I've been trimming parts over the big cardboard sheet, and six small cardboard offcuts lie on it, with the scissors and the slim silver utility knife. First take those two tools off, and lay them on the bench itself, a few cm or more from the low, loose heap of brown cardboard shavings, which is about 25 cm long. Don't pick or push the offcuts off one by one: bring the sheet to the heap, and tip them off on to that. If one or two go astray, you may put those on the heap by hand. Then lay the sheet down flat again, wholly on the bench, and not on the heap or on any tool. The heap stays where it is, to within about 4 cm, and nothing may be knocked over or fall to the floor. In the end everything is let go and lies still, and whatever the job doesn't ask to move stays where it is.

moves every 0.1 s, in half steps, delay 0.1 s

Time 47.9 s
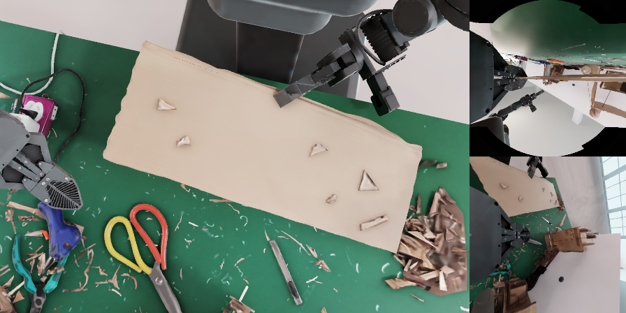C579 R445672265558564450434501425000e391581366 L522715310419483444525403493003e613652366

R480438480493500498500 L511460420503490516498e502506493
R486458486496500498500 L511466436502492512498e497506497
R487470488 L510472444501494510498
R492484494 L507482462501496507498
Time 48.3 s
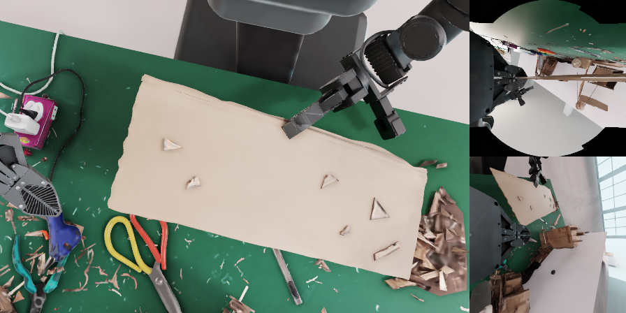C579 R444665263559562449434501425000e393578368 L524709299424478439533406493003e614653364

R493492495 L505488475501498504498
R496498498 L502494490
R496498498 L502498496
R496498498
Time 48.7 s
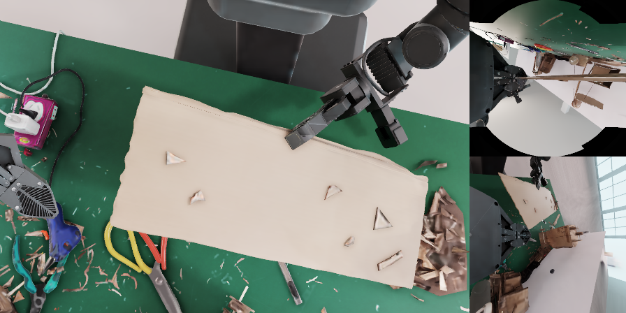C579 R443664263559562449434500425000e394577368 L525708296425477438535406492003e615653363

R496498498
R496498498
hold
hold
hold
